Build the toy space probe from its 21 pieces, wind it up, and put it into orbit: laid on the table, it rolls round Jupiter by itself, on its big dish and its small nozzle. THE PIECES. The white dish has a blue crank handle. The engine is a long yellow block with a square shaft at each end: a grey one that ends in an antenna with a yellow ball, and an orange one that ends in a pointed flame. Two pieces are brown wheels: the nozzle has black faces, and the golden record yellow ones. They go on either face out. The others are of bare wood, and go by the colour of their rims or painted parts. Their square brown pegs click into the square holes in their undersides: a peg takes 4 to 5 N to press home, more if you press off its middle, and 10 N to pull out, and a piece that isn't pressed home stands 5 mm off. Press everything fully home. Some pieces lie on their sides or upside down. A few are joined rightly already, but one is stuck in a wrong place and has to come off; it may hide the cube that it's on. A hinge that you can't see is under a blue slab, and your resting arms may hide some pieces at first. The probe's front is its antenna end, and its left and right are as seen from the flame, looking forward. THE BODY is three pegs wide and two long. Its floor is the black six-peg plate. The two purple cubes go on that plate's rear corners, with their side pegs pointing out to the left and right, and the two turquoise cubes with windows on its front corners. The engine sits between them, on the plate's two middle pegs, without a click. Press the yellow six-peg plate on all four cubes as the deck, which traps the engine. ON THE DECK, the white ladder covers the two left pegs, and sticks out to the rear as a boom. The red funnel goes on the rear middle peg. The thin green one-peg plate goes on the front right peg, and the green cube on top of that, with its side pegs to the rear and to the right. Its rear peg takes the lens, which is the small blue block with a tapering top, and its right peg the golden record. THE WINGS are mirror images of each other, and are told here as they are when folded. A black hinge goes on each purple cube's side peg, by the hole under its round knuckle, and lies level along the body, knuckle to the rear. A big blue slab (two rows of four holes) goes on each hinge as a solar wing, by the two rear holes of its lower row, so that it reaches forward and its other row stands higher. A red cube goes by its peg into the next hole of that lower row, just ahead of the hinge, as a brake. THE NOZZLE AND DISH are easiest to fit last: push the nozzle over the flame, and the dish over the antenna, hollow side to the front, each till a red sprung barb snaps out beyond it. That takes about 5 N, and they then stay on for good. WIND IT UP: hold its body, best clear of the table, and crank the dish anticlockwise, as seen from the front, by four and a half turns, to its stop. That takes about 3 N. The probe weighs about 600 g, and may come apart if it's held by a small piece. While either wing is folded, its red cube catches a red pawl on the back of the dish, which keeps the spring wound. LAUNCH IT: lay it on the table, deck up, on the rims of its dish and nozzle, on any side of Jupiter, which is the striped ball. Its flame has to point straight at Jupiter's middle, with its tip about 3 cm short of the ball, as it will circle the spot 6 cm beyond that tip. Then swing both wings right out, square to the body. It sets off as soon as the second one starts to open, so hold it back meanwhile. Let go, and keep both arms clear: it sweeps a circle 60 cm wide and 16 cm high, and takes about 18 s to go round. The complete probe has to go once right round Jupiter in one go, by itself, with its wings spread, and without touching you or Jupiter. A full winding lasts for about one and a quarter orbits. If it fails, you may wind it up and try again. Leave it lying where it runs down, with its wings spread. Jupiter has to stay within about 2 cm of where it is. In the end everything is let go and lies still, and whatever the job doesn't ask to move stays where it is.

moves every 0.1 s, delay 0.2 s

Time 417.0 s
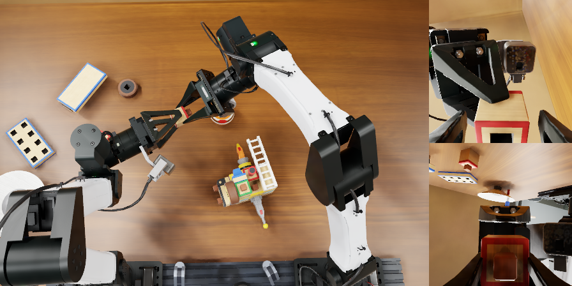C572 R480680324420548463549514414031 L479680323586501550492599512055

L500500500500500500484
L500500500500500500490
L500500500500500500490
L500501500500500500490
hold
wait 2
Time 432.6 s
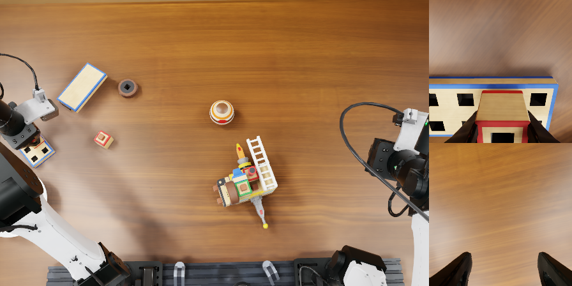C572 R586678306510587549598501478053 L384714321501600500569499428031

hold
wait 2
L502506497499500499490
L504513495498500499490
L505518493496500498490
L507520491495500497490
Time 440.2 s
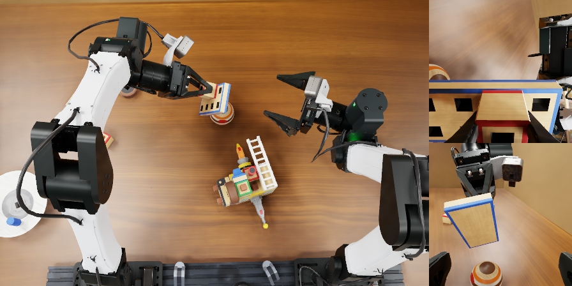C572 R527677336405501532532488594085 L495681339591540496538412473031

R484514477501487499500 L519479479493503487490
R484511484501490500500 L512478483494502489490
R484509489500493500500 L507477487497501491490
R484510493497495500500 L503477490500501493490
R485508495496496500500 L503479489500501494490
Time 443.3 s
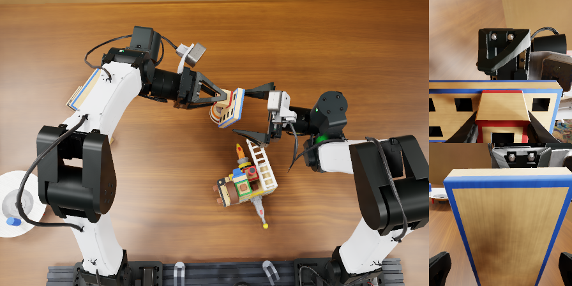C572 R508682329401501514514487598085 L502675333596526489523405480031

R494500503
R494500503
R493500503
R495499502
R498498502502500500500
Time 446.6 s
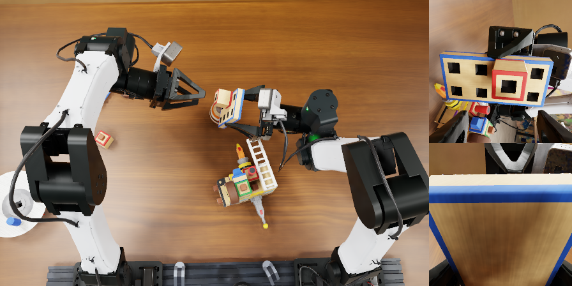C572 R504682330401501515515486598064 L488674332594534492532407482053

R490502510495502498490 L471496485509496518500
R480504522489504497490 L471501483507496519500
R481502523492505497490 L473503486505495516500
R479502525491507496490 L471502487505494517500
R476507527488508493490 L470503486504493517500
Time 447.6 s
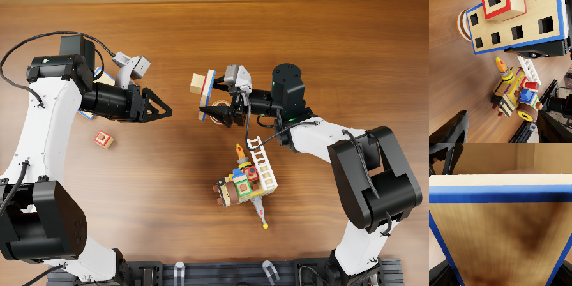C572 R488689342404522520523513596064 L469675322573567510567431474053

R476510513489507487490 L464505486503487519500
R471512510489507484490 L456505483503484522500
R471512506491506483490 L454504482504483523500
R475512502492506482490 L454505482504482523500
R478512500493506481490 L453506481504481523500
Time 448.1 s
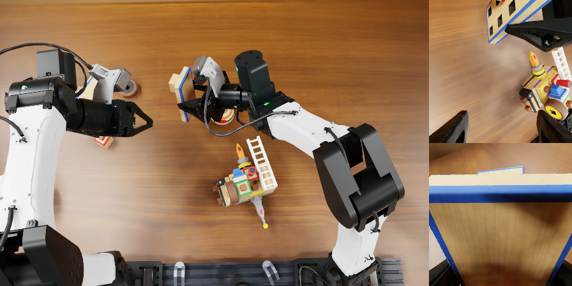C572 R477695343413545518532526591064 L457676317555580523584449481053

R482512495495505479490 L453505481503480523500
R485512492496504479490 L453504480503479522500
R489512489497503478490 L453504479503478521500
R492512488498503478490 L453503478503477521500
R496512486499501478490 L454502477503477520500
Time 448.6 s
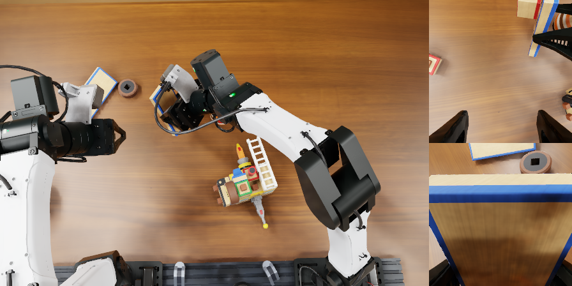C572 R469702336432573512543526586064 L442677310526588539596472497053

R498512484500500477490 L454501477504476520500
R501510483501499477490 L455501476504476520500
R503509483502499477490 L455501474504475519500
R506508482503498477490 L466501481502481514500
R507507485503497479490 L477501487500487509500
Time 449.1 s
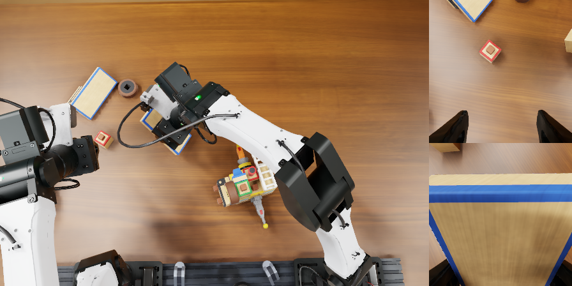C572 R468708325461592506548515587064 L429677302496587548598493520053

R506504492503498485490 L486501493499492505500
R505507499504499491490 L489501494499493504500
R505510502503500494490 L491501495499494503500
R505512500502500495490 L491501495500494503500
R504514498501500495490 L493501496500496502500
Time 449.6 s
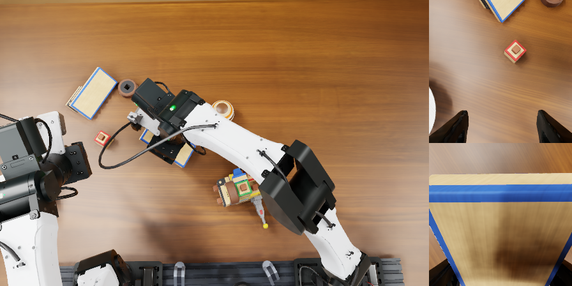C572 R470711319479597507546503588064 L425677300487587548596499527053

R504513497500499496490 L496500498500497501500
R504513497499500497490 L498499499
R505515498
R505516498
R507518496498500497490
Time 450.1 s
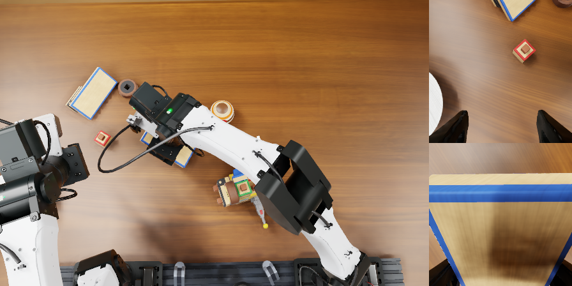C572 R469713320480598509546501589064 L423677299484587547595501531053

R508516495498500496490
R508514495498500496490
R508511496498500497490
R507511495498500497490
R507511495498500497490
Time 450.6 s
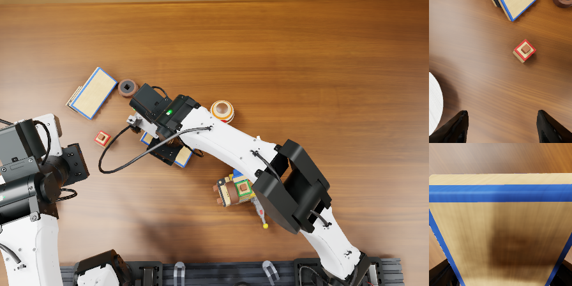C572 R469715320481598510546500589064 L423677299483587547595501531053

R507510495498500497490
R506508497
R503505498
R502503499
hold
hold
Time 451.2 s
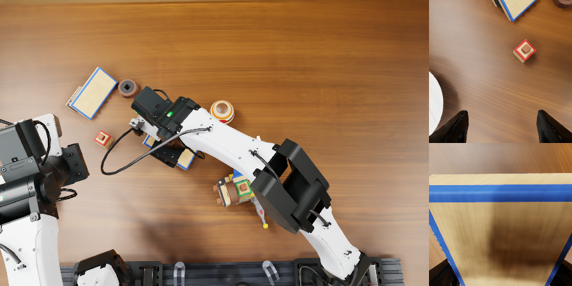C572 R471717319483598508546501589064 L423677299483587547595501532053

hold
hold
R500500500500500500523
R500500500500500500523
R500500500500500500514
hold
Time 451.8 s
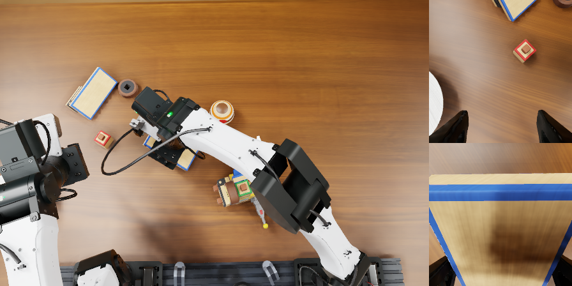C572 R471717319483598508546501589085 L423677299483587547595501532053

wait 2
R502485502500501501500 L500502506498496497500
R504470504501501502500 L500504512495492493500
R503464506502501503500 L500504515495491492500
R507454512504504506500 L501503519496489491500
R515446518504508507500 L502503519496487491500
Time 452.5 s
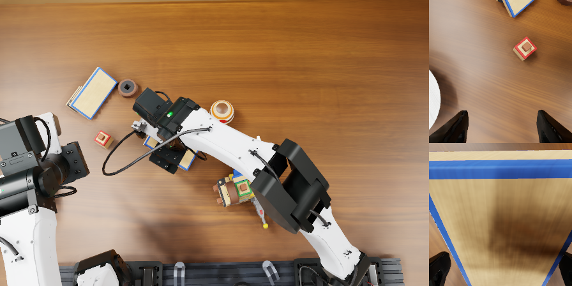C572 R474718317487599505546502589085 L422679300486590541593498537053

R519446519504509507500 L503502519497488492500
R524449523505511508500 L503504518496488493500
R527454522505512508500 L504505517495488493500
R534458520504513506500 L503506519495487493500
R526467515503510505500 L502504515497490495500
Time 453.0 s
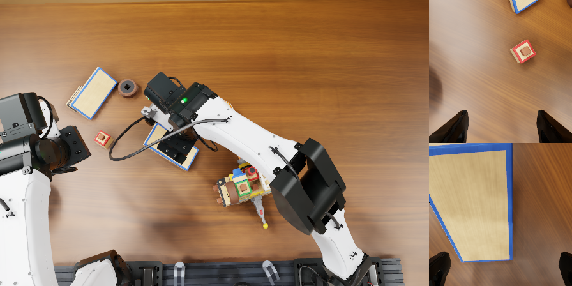C572 R481706323485598509553501585085 L423682306491594532586492550053

R528470513503510505500 L503505515497490496500
R533471511503511504500 L504507516495489496500
R538468513503512505500 L504510519494488495500
R540465516505513506500 L503513519493486495500
R541465514505513506500 L503513519493485496500
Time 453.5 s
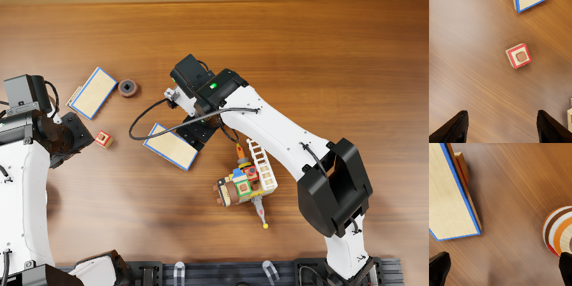C572 R494700328484598512563501578085 L423686311494597523578490562053

R539467512505512505500 L504513518493486497500
R540469510506513505500 L504515518493486497500
R542471507506513505500 L504517518493485498500
R542471506506513504500 L504518517493485498500
R543470505506514504500 L505520516492486499500
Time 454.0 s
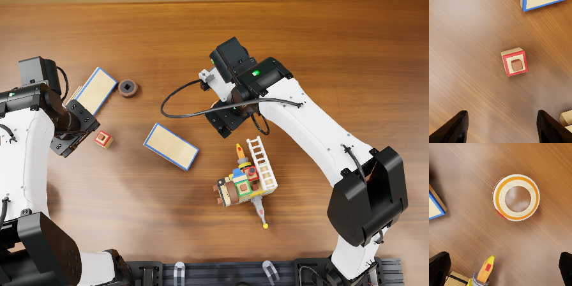C572 R510693333484597517574500568085 L424693317498599512566492575053

R543471503506514504500 L505521515492486499500
R545472502506515504500 L506523516492486500500
R533477501505511504500 L504517512494489500500
R533478499505511503500 L503516508497493501500
R536479495505512503500 L502516506499496502500
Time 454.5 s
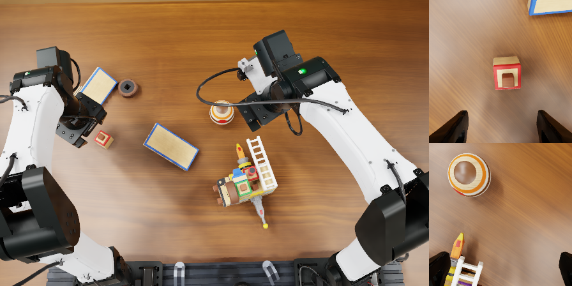C572 R527687335485596524584499555085 L426702322501600501552499585053

R543477494506515504500 L502520504
R533478496506512504500 L503521500497499501500
R531479494506512503500 L504518494495500501500
R534482491506513503500 L504514494496500501500
R542482489506516503500 L503512495496500501500
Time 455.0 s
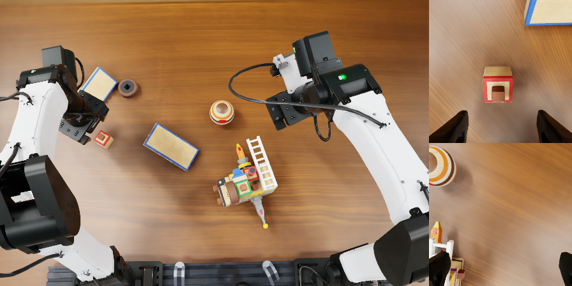C572 R540683333487595529590499544085 L425704324500600503549498587053

R532481493506513503500 L503512495496500501500
R530482490507513503500 L503511495496500501500
R533486486506514502500 L503510496497500501500
R541486482506516502500 L502506498
R530485488506513502500 L500503499
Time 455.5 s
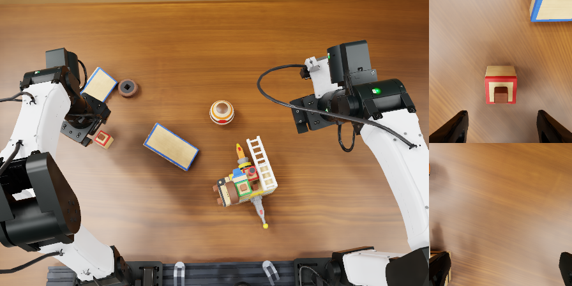C572 R554681328491594534596499528085 L426707324500600500549500587053

R529487485507513502500
R531490480506514502500
R538490476507517502500
R527488484507513502500
R525491482506513502500
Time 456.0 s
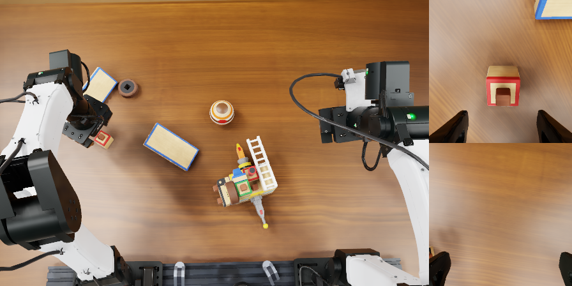C572 R569679321497592539599499511085 L426707323499600500549501587053

R525494479506514501500
R526495477506515501500
R521493481507513501500
R518494484506511501500
R515496486505510501500
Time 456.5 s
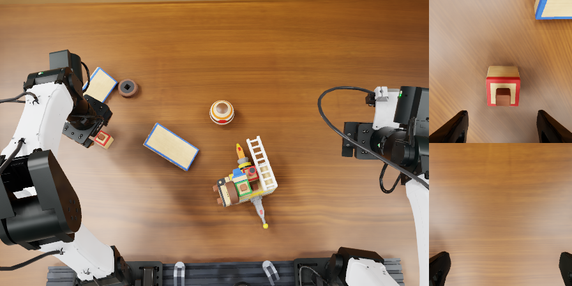C572 R579678313503590544600499495085 L426707323499600500549501587053

R512495488505509501500
R510495490505508501500
R508495492504507501500
R508495492504507501500
R508496492504507501500
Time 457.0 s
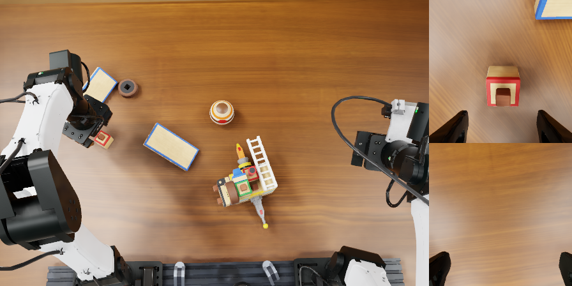C572 R583679308507589545599499486085 L426707323499600500549501587053

R508496492504507501500
R506495493504506501500
R504495495504504501500
R503494497504503501500
R502494498503503501500
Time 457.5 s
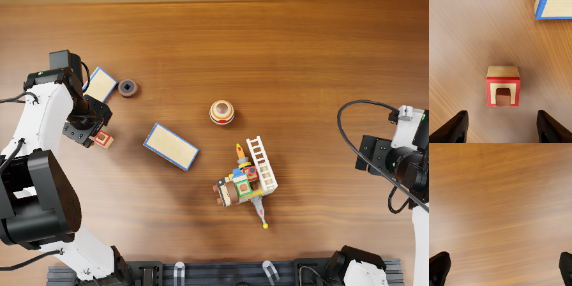C572 R586679306510588546598499481085 L426707323499600500549501587053

R501495499503502501500
R501494499503502501500
R501494499503502501500
R500495499503502501500
R499496500
hold
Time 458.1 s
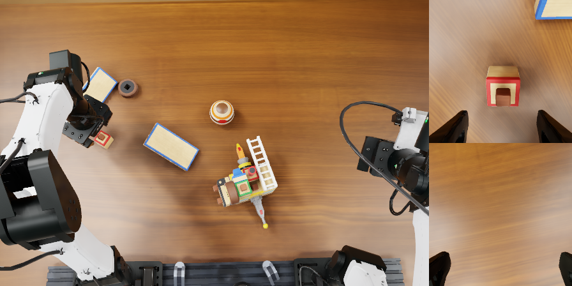C572 R586678305511587547598499479085 L426707323499600500549501587053

hold
hold
L503508501500500498500
L505517501500500497500
L507522500500500496500
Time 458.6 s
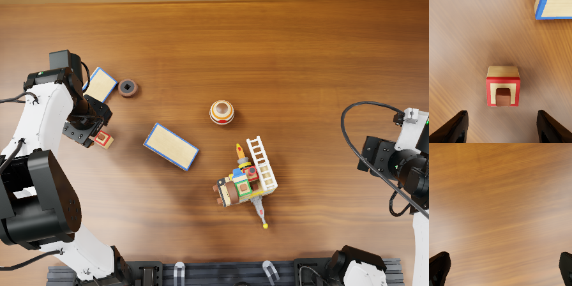C572 R586678305510587548598501478085 L426708324499600500549500587053

L508521498499500496500
L507513499500500496500
L505510500500500497500
L505509501
L504510500
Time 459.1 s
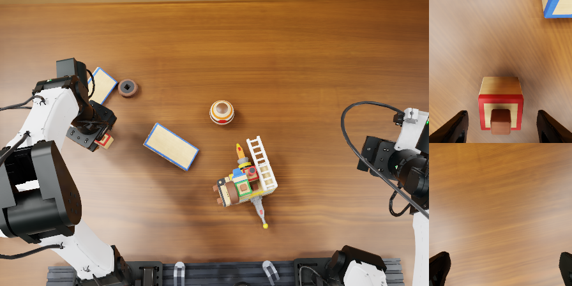C572 R586678305510587548598501478085 L427716324501600500549500587053

L504509499
L504508500
L504505501
L500503500500500500500
L497501499500500502500
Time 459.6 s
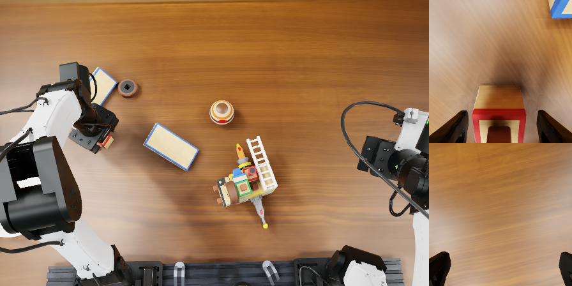C572 R586678305510587548598501478085 L427719324501600500549500587053

L498500499
hold
L498499500
L498499500
L498498500
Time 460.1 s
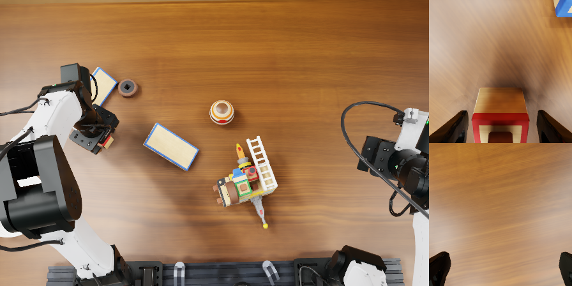C572 R586678305510587548598501478085 L427720323501600499549500587053

L498498500
L499498501
hold
hold
hold
hold
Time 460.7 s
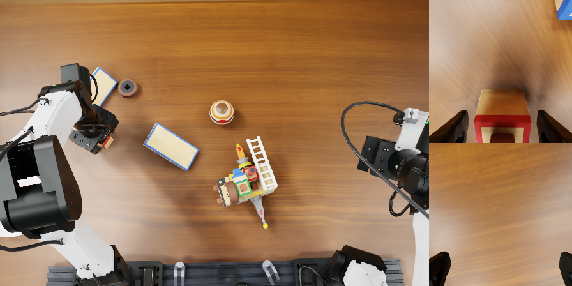C572 R586678305510587548598501478085 L427720323500600499549501587053

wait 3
L500499501500500500467
L500499501500500500467
L500498501500500500485
L500499502500500500490
L500499503501500500490
L500499502501500500490
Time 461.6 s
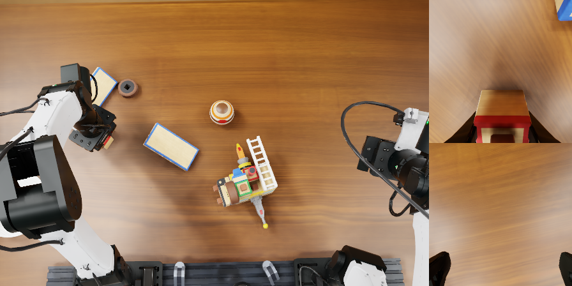C572 R586678305510587548598501478085 L427720323500600500549500587031

L500499502
hold
L500498502
L500499502
L500499502
L500499502
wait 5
L501485503502500499490
L502470506503500498490
L505471498503498499490
L508478492503496499490
L508489488501496499490
L506505488499497498490
L504515488497498498490
